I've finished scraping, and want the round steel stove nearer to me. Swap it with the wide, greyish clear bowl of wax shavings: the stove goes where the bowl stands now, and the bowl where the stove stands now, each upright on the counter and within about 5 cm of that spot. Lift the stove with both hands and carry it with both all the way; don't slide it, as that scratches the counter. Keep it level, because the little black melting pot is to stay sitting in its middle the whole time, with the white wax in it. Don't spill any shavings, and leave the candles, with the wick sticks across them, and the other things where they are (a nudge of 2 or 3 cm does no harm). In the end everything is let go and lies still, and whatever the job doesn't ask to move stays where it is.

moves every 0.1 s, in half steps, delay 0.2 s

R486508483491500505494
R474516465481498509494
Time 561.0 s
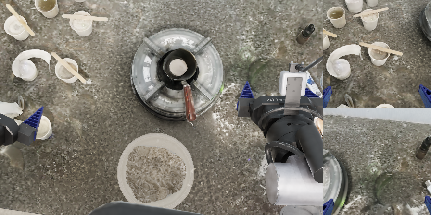C575 R563717326499558582600501501104e558713221 L431718319536558573591497458103e393693206

R450522444470496515484e532492522
R438530426459496519487e538488529
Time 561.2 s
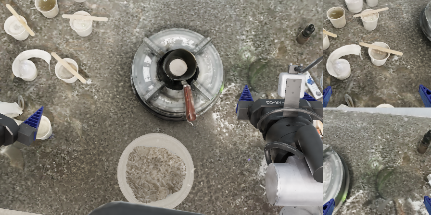C575 R561719323497562578600504501100e558713221 L431718319536558573591497458103e393693206

R432536414455494520480
R428536413453494523486
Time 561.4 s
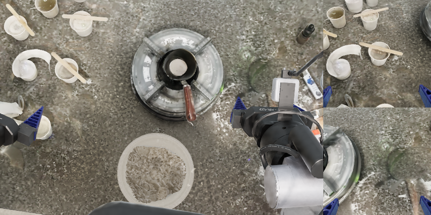C575 R555722316492572569599511500090e562712224 L431718319536558573591497458103e393693206

R435540409450494520480e627438524
R437542408448494519486e579452525
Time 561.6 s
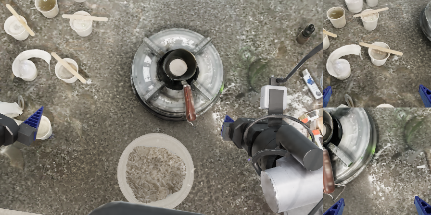C575 R547726307483581555598521499077e570709226 L431718319536558573591497458103e393693206

R434542411452494521480
R435540413452494521486
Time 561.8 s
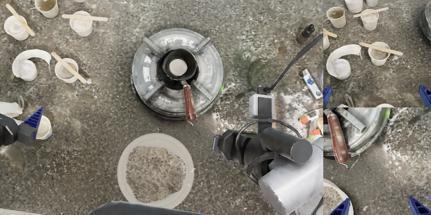C575 R539730297475589539596529496065e582703228 L431718319536558573591497458103e393693206

R446532429462496517486e508492506
R465524450474498511492
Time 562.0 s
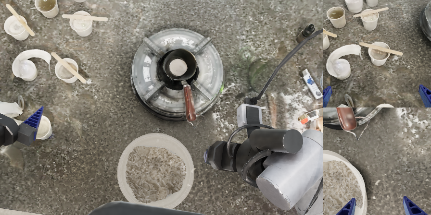C575 R532735287467592521593536492052e584702230 L431718319536558573591497458103e393693206

R482512475485498504500
R494504493e506496502
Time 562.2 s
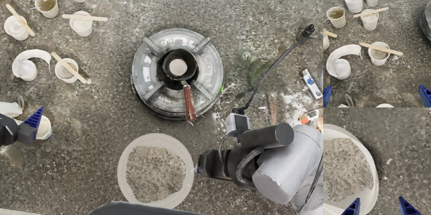C575 R527737280461592510591540489044e584701230 L431718319536558573591497458103e393693206

Re509494499
hold
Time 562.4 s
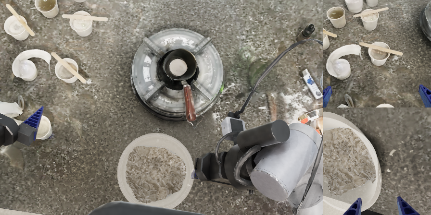C575 R525738278460591506591540487042e584701231 L431718319536558573591497458103e393693206

hold
hold
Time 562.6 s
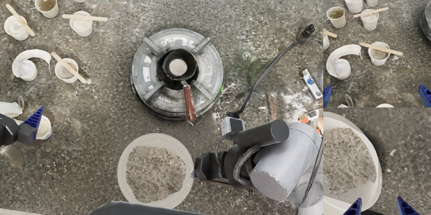C575 R525738278460592506591540487042e585701231 L431718319536558573591497458103e393693206

R495516502
R490530504
R482546501e514492493
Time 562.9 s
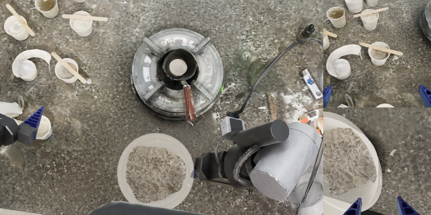C575 R525739279460592506591540487042e584701231 L431718319536558573591497458103e393693206

R477556503e518490494
R487550501
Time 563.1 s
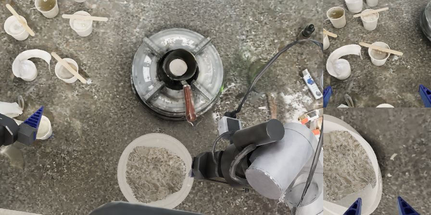C575 R523742279460591506591541487042e584701230 L431718319536558573591497458103e393693206

R487538501
R489522500
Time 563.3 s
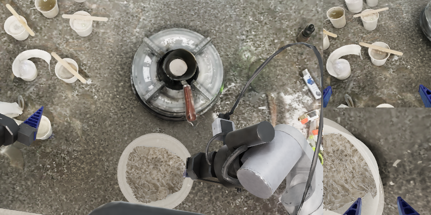C575 R521748280460591506591540487042e586700230 L431718319536558573591497458103e393693206

R494512498e518486503
R498506499500500500460e522484505
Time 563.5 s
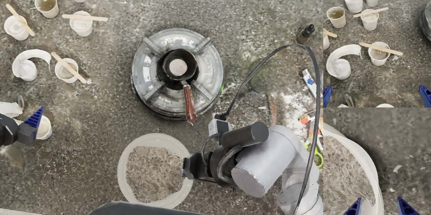C575 R520751280460592506591540487042e585701230 L431718319536558573591497458103e393693206

R503502499500500500460
R500500500499500502473
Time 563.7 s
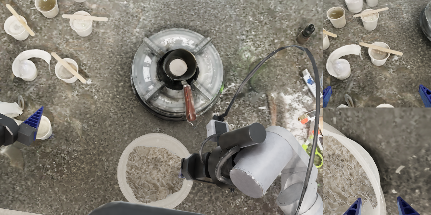C575 R520752280460591506591540487035e586700231 L431718319536558573591497458103e393693206

R503500499500500500493
hold
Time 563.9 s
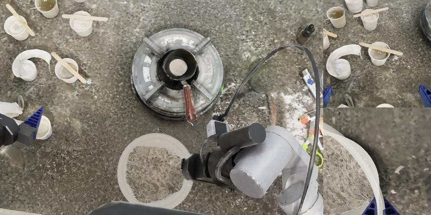C575 R520752280460591505591541487008e587699231 L431718319536558573591497458103e393693206

hold
hold
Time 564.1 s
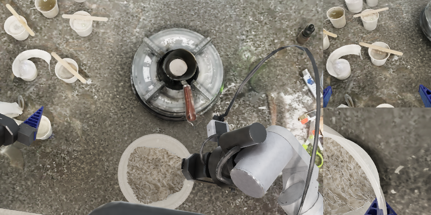C575 R520752280460591505590541487003e587699231 L431718319536558573591497458103e393693206

R500490500
R500480500
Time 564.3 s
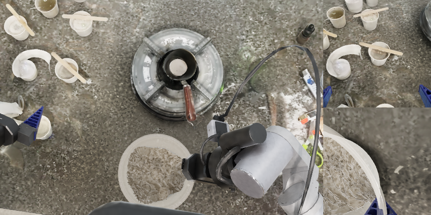C575 R520752280460591505590541487003e587699231 L431718319536558573591497458103e393693206

R498468504
R498462504e522476520
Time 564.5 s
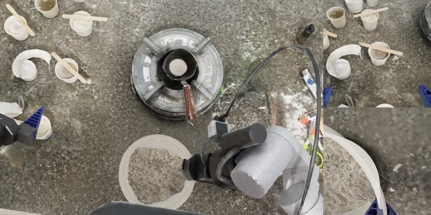C575 R520751279460592505591540487003e587699231 L431718319536558573591497458103e393693206

R498464504e525472522
R498472504
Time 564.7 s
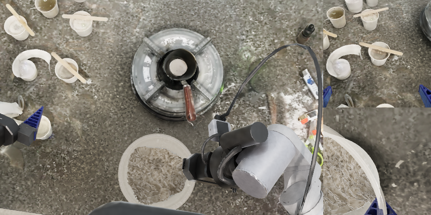C575 R520748279460591505590540486003e588698232 L431718319536558573591497458103e393693206

R496486500
R497494501
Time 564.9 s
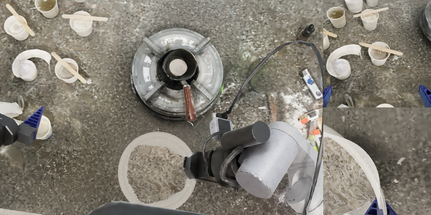C575 R520745279460592505591540487003e591695234 L431718319536558573591497458103e393693206

hold
hold
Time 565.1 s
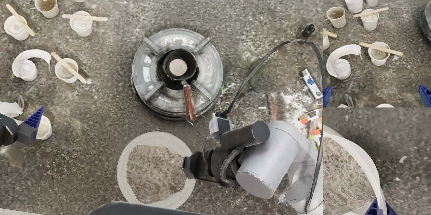C575 R520744279460591505591540487003e591695235 L431718319536558573591497458103e393693206

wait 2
R519498497502508501498
R536498492500516500498
R567502481498528499498
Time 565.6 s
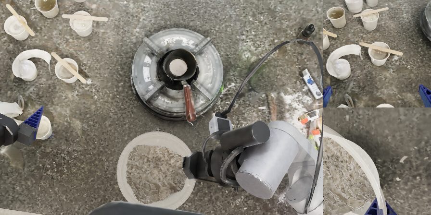C575 R521744279460591506590541486003e591694234 L431718319536558573591497458103e393693206

R586500476500538500498e555466402
R603502477500548500498e551458385
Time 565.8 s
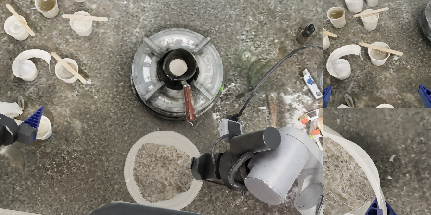C575 R526743278461591509589540479003e595693229 L431718319536558573591497458103e393693206

R610502482500552500498
R613502496500558500498
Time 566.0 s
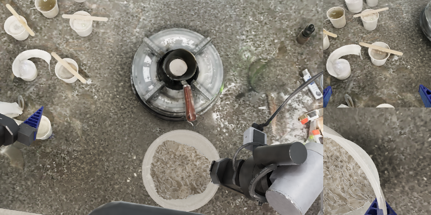C575 R536743276462591516585541466003e600689218 L431718319536558573591497458103e393693206

R608502511500560500498
R598502540498560499498
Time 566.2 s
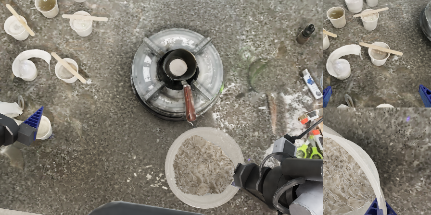C575 R547743275466591523576541449003e603685207 L431718319536558573591497458103e393693206

R591502563498562499498
R569514567502552501498e478534515
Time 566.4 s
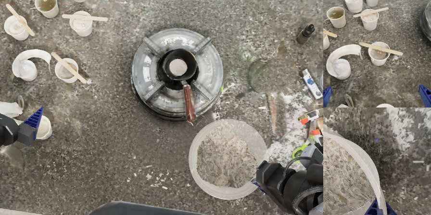C575 R558743278472591530562541433003e604683200 L431718319536558573591497458103e393693206

R555530560502544501498e474540521
R527540533500524500498
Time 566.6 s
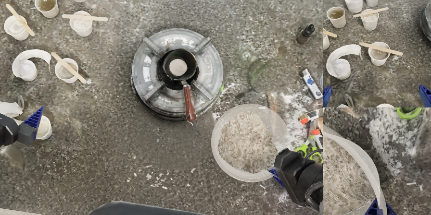C575 R567744284479591535547540421003e603685201 L431718319536558573591497458103e393693206

R506542511
R498530499
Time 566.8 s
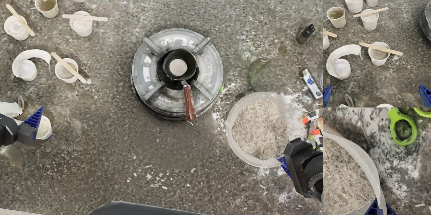C575 R572747290484591538535541416003e600689202 L431718319536558573591497458103e393693206

R501516498
R500508500500502500539
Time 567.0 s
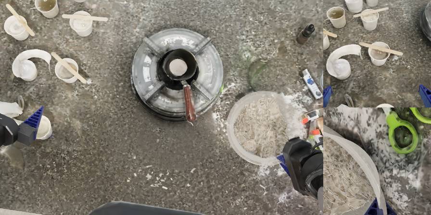C575 R572751291485591538535541416003e599690202 L431718319536558573591497458103e393693206

R499504497497502501539
R497502497497500501528
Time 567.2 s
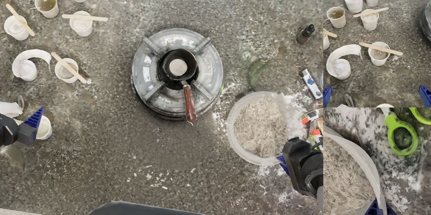C575 R572752291485591538535541416008e599690202 L431718319536558573591497458103e393693206

R501502498500500500509
hold
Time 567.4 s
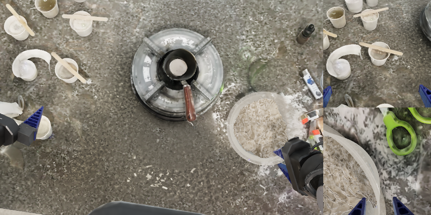C575 R572752291485591538534541415036e598690202 L431718319536558573591497458103e393693206

hold
hold
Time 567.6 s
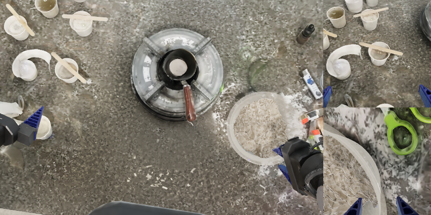C575 R572752291485591538534541415040e598690202 L431718319536558573591497458103e393693206

hold
R503480493 L519504512493492497495
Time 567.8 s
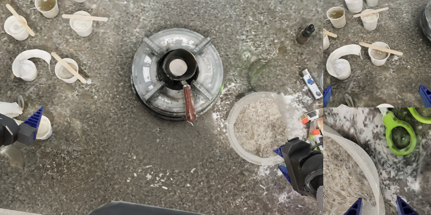C575 R572752291485591538534541415041e599690202 L431718319536558573591497458103e393693207

R505460483 L538508523483482493495
R490440498496514500500 L576506541475474487485
R470432513488530502500 L594510555466464483487
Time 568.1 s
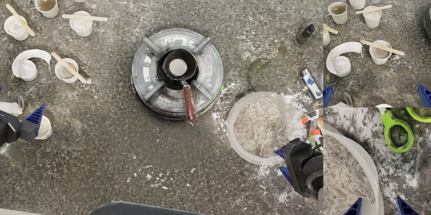C575 R572750289485591537534540415041e599689202 L433720320532561572593494464100e394695212

R441444551486542503500 L610508564464462482481
R421468573481554503500 L613512566462460482486
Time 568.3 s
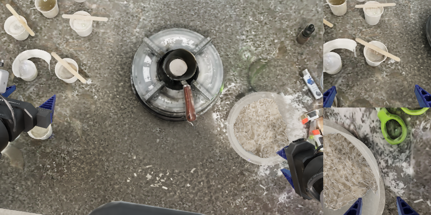C575 R571744289488593535525537411041e600689205 L440722325526568569596485478090e397701226

R409476581481554505495 L616514565460460481480
R412476580481554505495e443494658 L611516565458460482487e601464645
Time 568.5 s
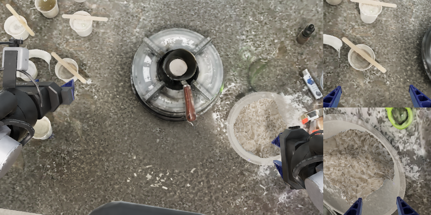C575 R565739294493595530506530405041e598691218 L450723331520576562597476497078e407705246

R414478579479556504494e449462650 L608516563458458482481e592444626
R418478576477556503500 L601518563457458484486
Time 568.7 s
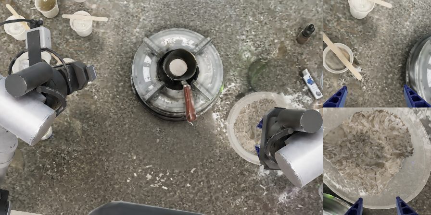C575 R556737302497597524485523404038e592693235 L462725338517583553594470517065e419703262

R418480574479554504500 L603518559457458484481
R421480573479554504500 L599518560457456484487
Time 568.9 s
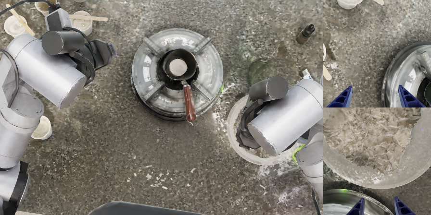C575 R547735310500599516463514408035e586689250 L473727345516589542587467536052e429697274

R439484557481544503500e434444578 L576514546467466486487e563410562
R456488542487532501500 L556510533476474490493e539416547
